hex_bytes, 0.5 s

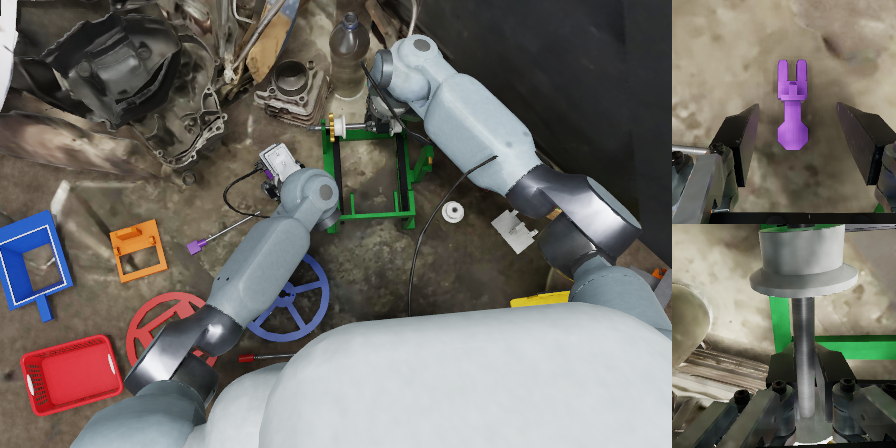R 65 1063 446, -20 98 8, 6 9 -99, 12. L -128 1134 362, -29 87 40, 80 -1 59, 51. Camera 1194, 0 98 22, 100 0 0

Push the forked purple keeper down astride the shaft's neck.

7E88118067F87EB7F7B94800800800800800800819
